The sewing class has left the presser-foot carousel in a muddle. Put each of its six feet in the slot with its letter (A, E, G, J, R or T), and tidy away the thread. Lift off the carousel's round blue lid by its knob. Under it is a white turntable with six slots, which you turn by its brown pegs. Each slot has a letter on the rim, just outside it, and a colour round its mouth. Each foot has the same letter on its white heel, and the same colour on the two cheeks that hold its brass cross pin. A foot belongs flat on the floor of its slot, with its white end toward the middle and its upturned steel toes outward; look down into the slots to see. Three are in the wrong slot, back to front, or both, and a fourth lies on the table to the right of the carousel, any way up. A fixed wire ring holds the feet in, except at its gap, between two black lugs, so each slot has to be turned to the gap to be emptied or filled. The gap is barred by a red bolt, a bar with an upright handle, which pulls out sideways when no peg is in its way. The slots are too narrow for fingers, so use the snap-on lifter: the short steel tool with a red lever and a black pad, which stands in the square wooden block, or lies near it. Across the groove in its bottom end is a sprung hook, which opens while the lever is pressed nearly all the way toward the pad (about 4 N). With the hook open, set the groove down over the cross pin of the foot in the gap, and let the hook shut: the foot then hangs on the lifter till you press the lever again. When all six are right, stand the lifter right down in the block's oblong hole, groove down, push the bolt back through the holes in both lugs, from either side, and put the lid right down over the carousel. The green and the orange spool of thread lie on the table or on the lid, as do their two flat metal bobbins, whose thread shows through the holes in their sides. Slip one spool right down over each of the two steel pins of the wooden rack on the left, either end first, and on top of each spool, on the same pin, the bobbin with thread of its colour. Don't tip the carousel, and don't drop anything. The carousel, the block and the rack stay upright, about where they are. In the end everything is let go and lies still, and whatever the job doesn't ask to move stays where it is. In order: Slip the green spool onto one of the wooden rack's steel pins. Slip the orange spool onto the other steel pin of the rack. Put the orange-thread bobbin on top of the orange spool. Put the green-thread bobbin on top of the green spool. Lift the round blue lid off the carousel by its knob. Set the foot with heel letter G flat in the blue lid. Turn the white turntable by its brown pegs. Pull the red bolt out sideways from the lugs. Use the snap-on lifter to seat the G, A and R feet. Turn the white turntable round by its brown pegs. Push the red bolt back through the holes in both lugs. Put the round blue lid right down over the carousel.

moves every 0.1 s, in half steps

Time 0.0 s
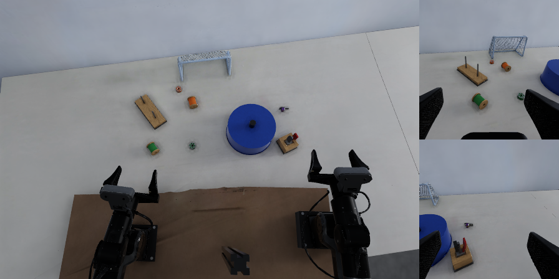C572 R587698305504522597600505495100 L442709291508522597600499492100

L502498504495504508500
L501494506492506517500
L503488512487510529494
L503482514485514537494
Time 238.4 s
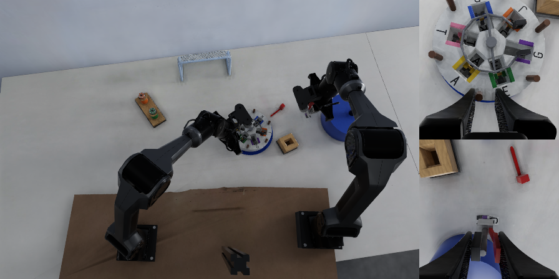C572 R587723354496600502482497598027 L514737332535590525554502416024

R483486492500494498500 L525492466502462496500
R467472483500490498500 L525492470504466496500
R444468473500484500500 L518492483504478496500
R429472464498482500500 L509492493504490496500
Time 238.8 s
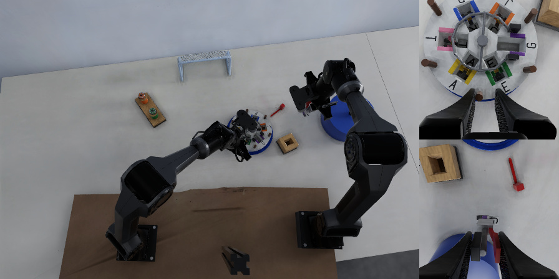C572 R582718353496600504476495597027 L517737327530590531568503426024

R424480455496480500500 L504492500
R420490451496480500500 L496478496
R420496449496480500500 L491466491
R422500451496480500500 L487458489
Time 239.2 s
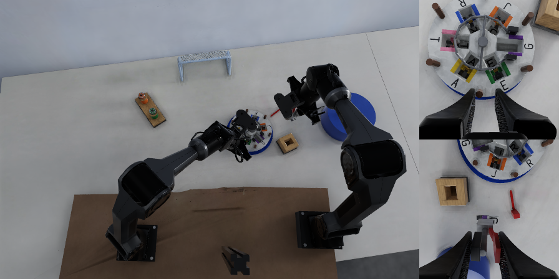C572 R568715347496600503464496593027 L517734326531589532568503427024

R422502453496480500500 L466468477
R422506453496480500500 L445482465
R422508451496480500500 L431494460
R424516451496480500500 L433496464
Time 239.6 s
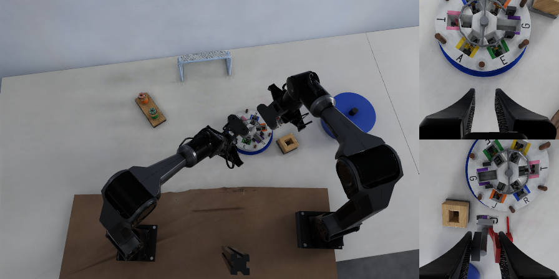C572 R555715341495600502453496588027 L508732320530590531567504426024

R432520456498482500500 L441492469
R441522463498484500500 L450490474
R452522472500488500500 L460490480
R467518483500492500500 L475492490
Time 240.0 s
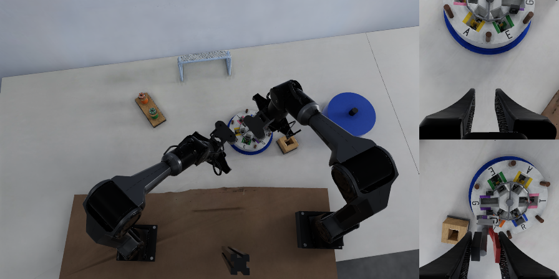C572 R545716335496600500445497583027 L500731315530590531567503426024

R479522488 L479494490
R487526491500496500500 L479494490
R489530489 L479494490
R491530491 L483494492
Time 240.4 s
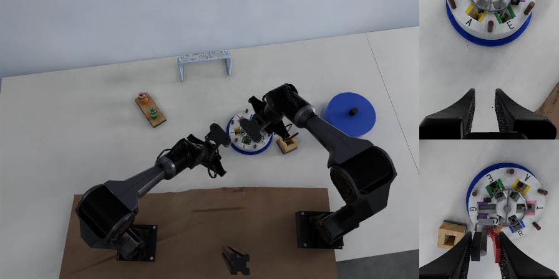C572 R543718334495600501443496582027 L496731313530590531567503426024

R493530491 L484494495
R495526493 L490494497
R497526494 L488496497
R499526494 L488496497
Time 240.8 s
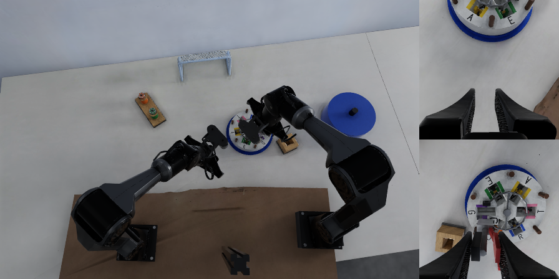C572 R542720334495600501443496582027 L494730312531590532567503426024

R501528494 L486496497
R501524492 L492496497
R501520494 L496494500
R499516494 L498496502
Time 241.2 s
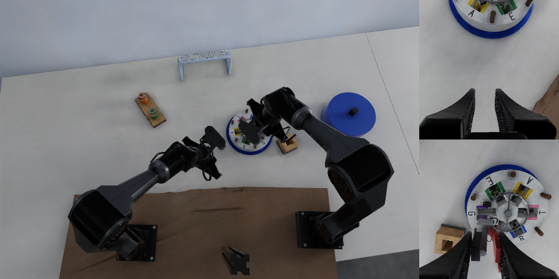C572 R542721334495600501443496582027 L493730311531590532567503426024

R499516494 L500496504
R499516494 L500496504
R501516494 L500496504
R501514494
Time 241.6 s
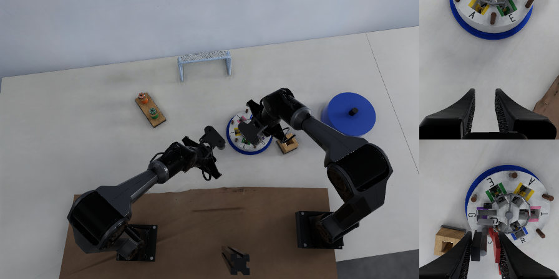C572 R542722333495600501443497582027 L493730311531589532567503426024

R500508496
hold
hold
hold
R500506500500496500500
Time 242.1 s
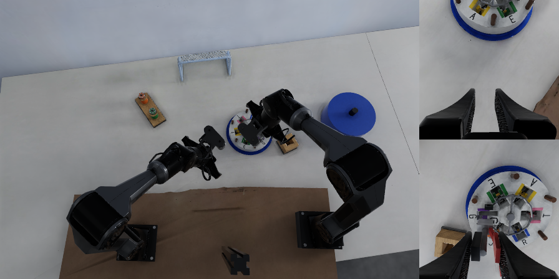C572 R542723333495600500443497582027 L493730311532589533567503426024

R502512502498494500500
R502516502498490500500
R502514500500492500500
R500508500
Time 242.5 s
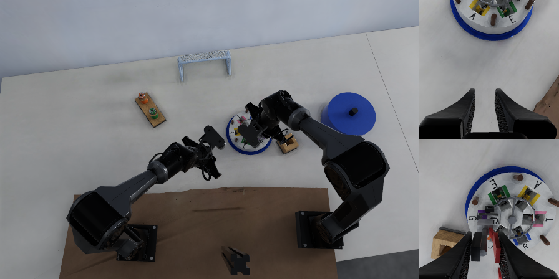C572 R542725333496600500440498580027 L493730311532589533567503426024

hold
hold
hold
hold
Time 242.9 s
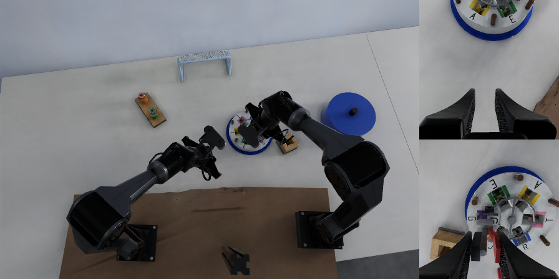C572 R542726333496600500440497580027 L493730311532589533567503426024

R500502500
R500506500
R500510502
R500516502
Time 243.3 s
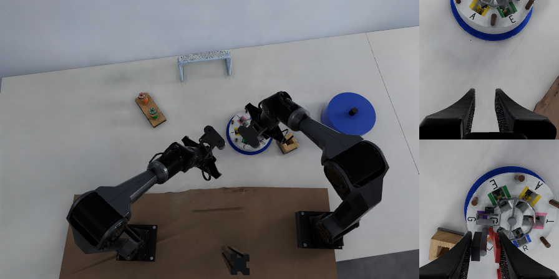C572 R542727333496600500439497580027 L493730311532589533567503426024

R500516502
R500518502
R500516502
R500518502
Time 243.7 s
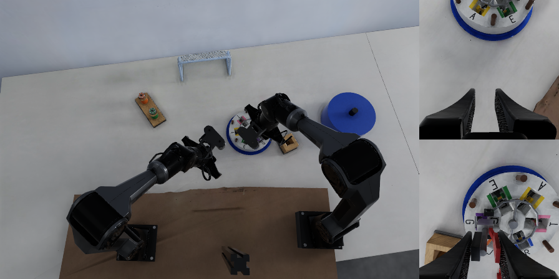C572 R542729333496600500439497579027 L493730311532589533567503426024

R500518502
R500518502
R500512502
R500506500
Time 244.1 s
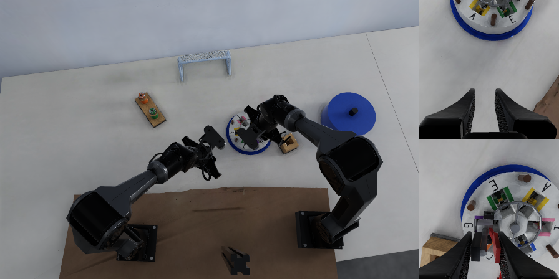C572 R542732333496600500439497579027 L493730311532589533567503426024

hold
hold
hold
R500500500498500502486
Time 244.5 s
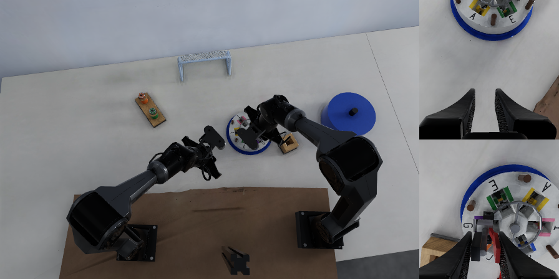C572 R542732334496600500439497579025 L493730311532589533567503426024

R500500500498500502486
R500500500498502502491
R500500500498502500493
R500500500500502500493
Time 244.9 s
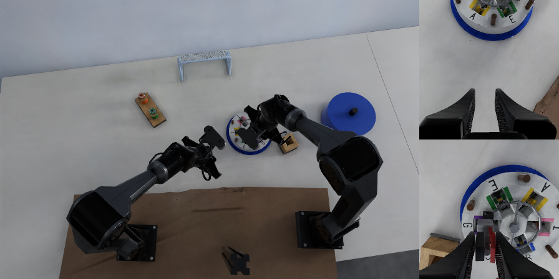C572 R542732334495600500439497579021 L493730311532589533567503426024

R500500500500502500493
R500486502
R500474500
R500446500
R500420502
R500418504
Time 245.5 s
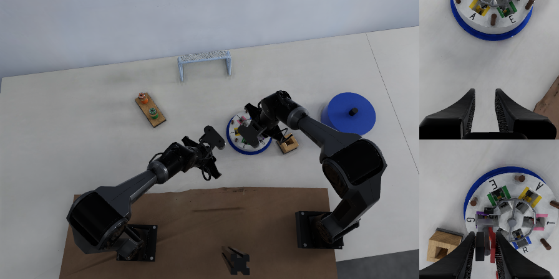C572 R541726334495600499439498579021 L493730311532589533567503426024

R500430504
R502450502
R502460500
R502472502502548502490
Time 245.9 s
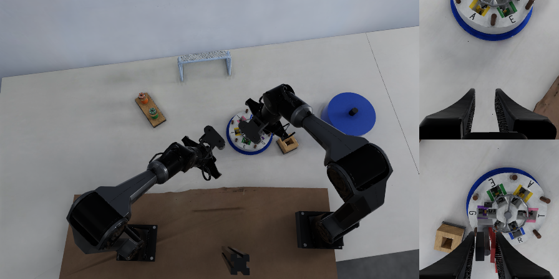C572 R542719334495600499441498581021 L493730311532589533567503426024

R500478502502596502490
R500482504502630504490
R498484504502642504490
R498486502502642502490
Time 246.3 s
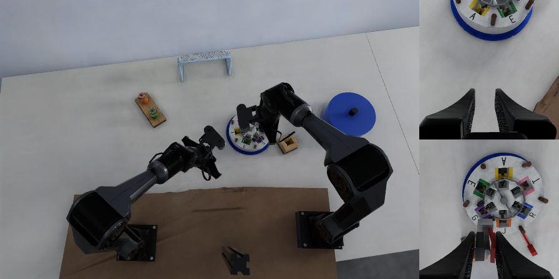C572 R543718333495600503506498600021 L493730311532589533567503426024

R498488502500642502490
R512492499500604500490
R526494498502566498490
R545496494502544496490
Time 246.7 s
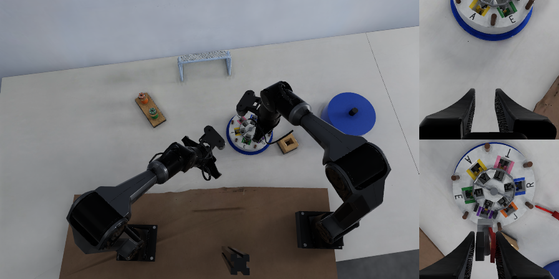C572 R545718331498600504559498581021 L493730311532589533567503426024

R563498493502542496490
R573498492502544496490
R575498495504544496490
R573498496506542499490
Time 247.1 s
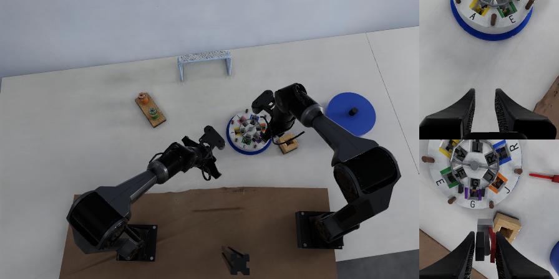C572 R556719328501600502577498564021 L493730311532589533567503426024

R570496498506542499490
R548494500506528499490
R542494500506526497490
R540496500506524497490
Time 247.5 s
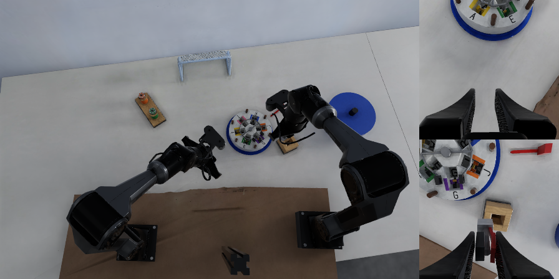C572 R564720327502600502587497549021 L493730311532589533567503426024

R542496500506524497490
R534496501506518499490
R522502502506510499490
R514506503504506498490
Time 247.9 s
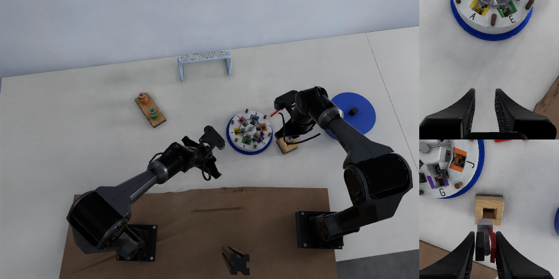C572 R568721326503600503591496541021 L493730311532589533567503426024

R510510503504504498490
R510512503504504498490
R510512503
R508512503
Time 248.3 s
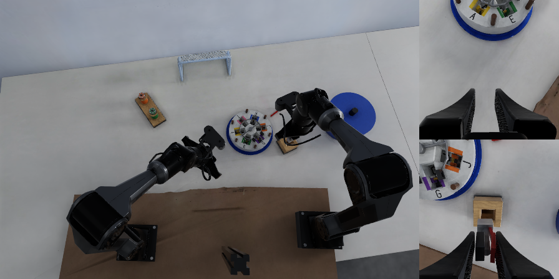C572 R569722326503600504592496539021 L493730311532589533567503426024

R506514503
R506510503
R506506503
R506500503
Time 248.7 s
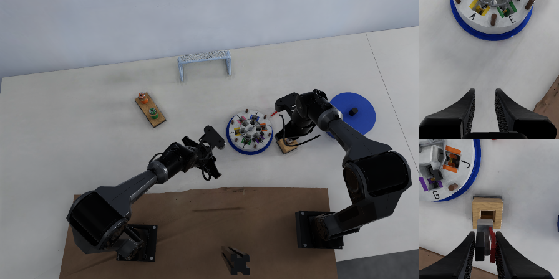C572 R569724327503600504592496539021 L493730311532589533567503426024

R506500501
R506500501
R506500501
R504498502
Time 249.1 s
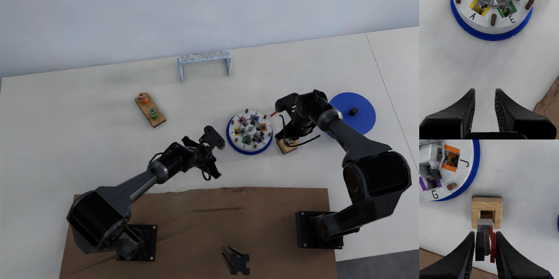C572 R569724326503600504592496539021 L493730311532589533567503426024

R504498502
hold
hold
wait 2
R498504500502500498490
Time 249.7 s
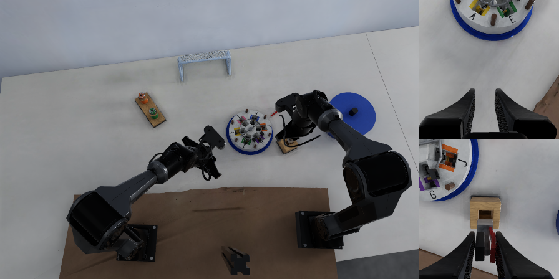C572 R570724327504600504592495539021 L493730311532589533567503426024

R496510500504502498490
R494514499506502497490
R494510499
R494506501
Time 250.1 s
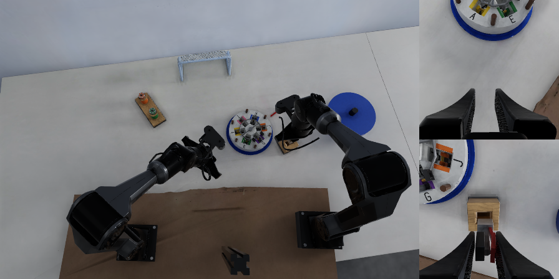C572 R570726326506600507593492537021 L493730311532589533567503426024

R494502501
R494500499
R494500499
R494500499
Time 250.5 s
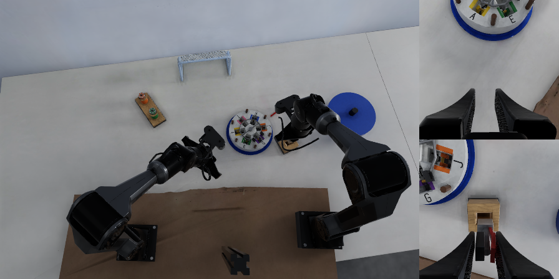C572 R570726327506600507593492537021 L493730311532589533567503426024

R496500500
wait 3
R500504500
R500508500
R500514500
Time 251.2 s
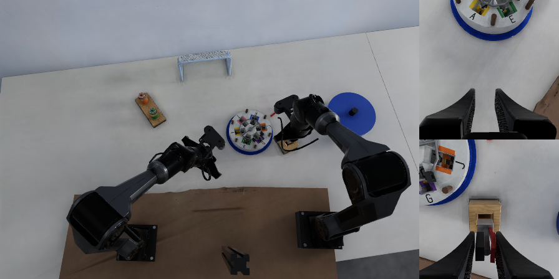C572 R569727327505600508592492537021 L493730311532589533567503426024

R500518498
R500516498
R502518498496498500490
R502520498
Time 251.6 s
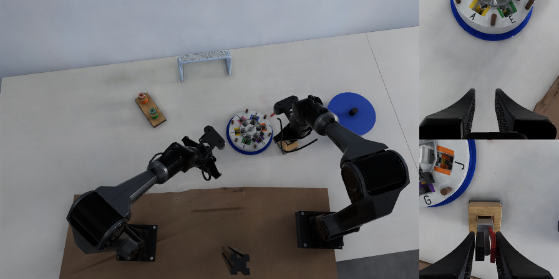C572 R569728327505600508592492537021 L493730311532589533567503426024

R502520496
R500520496
R500522496
R502518498
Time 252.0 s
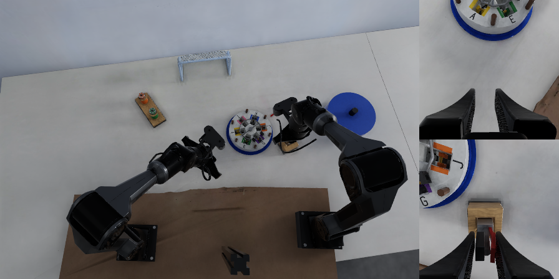C572 R569731327505600508592492537021 L493730311532589533567503426024

R502520498
R502522498
R502518496
R502514496
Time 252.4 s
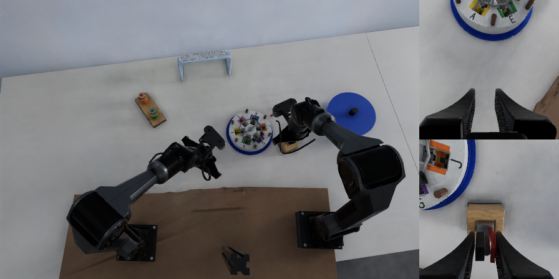C572 R569733327505600508592492537021 L493730311532589533567503426024

R502508496
R502508498
R502506496
R502506496
R500506498
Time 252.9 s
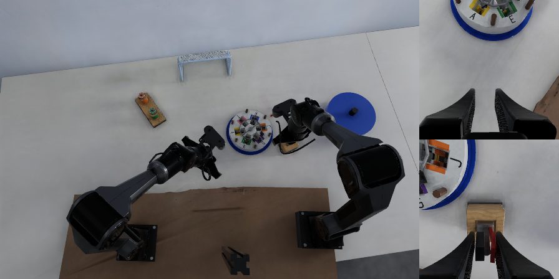C572 R569733327505600507592492538021 L493730311532589533567503426024

R500504498
hold
hold
hold
